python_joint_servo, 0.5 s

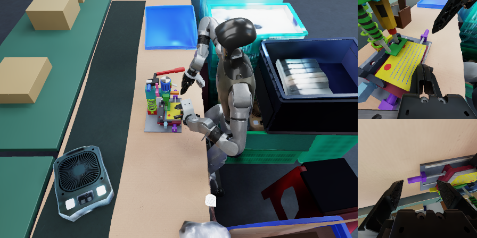R joints -73 -91 107 -52 -56 13 43, 198 -151 61, 43 13 -89, 12 97 20, 69. L joints -12 41 -29 -34 -17 36 -34, 206 -4 56, 27 -82 -50, -95 -31 -2, 0. Camera 260 737 948, -3 -61 -79, -100 5 0
right.servo_j([-1.281, -1.591, 1.862, -0.913, -0.978, 0.222, 0.754])
right.gripper.move(0.069)
left.servo_j([-0.203, 0.722, -0.501, -0.589, -0.300, 0.629, -0.589])
left.gripper.move(0.000)

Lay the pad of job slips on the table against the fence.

right.gripper.move(0.070)
left.servo_j([-0.268, 0.700, -0.490, -0.518, -0.319, 0.634, -0.622])
